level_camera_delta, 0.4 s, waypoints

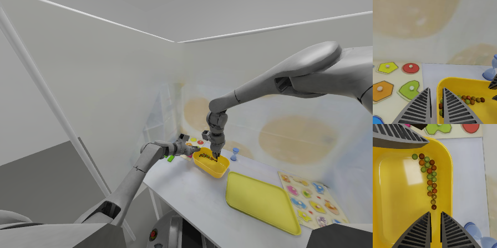R 211 527 531, 20 95 22, 65 -30 70, 18. L 85 521 607, 66 49 57, 71 -17 -68, 22. Base. Camera 592, 0 46 89, 100 0 0

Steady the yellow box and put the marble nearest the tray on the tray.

R499508501502500498499 L501506499500500500499 B500500500
